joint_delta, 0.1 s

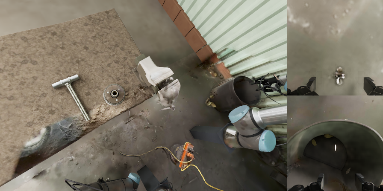R joints 4 -74 123 -140 -90 -7, 166 -773 401, 0 0 -100, 98 19 0, 60. L joints 125 -5 136 -221 -90 95, 140 570 32, 0 -1 -100, 87 50 0, 88. Camera 525 341 1128, 4 -32 -95, -51 -82 26

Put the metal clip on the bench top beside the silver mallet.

R500500500500500500501 L497507492503504497459
